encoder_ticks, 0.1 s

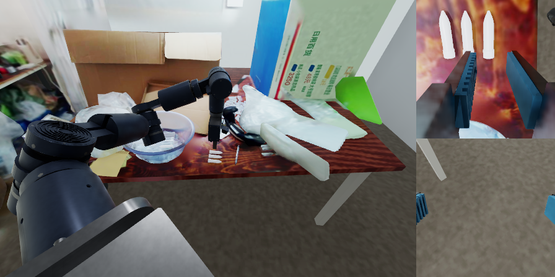R joints 111 -91 72 77 -10 -51 -157, 639 -403 -69, 75 1 -67, -1 -100 -2, 92. L joints -143 -59 135 -88 -56 109 11, 555 468 117, 1 0 -100, -76 -65 -1, 22. Torso joints 454. Base. Head 47 40. Camera 127 57 640, 53 56 -64, 73 -68 1
3314,1017,2871,2920,1930,1465,265,92,416,1382,3587,1047,1409,3287,2179,22,454,0,0,2048,2583,2503

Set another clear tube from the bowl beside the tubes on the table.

done
